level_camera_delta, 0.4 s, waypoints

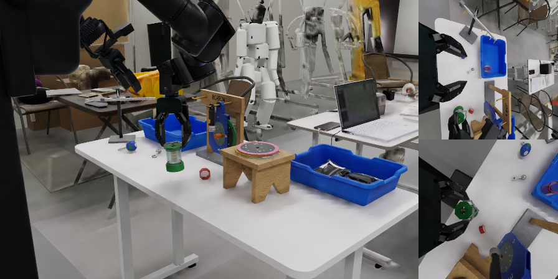R -118 419 1296, 1 100 0, 96 -1 -27, 65. L -276 273 1505, 44 84 33, 61 -1 -79, 75. Camera 540, 0 30 96, 100 1 0

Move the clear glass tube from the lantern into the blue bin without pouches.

R500519501500512500459 L500500500500500500499
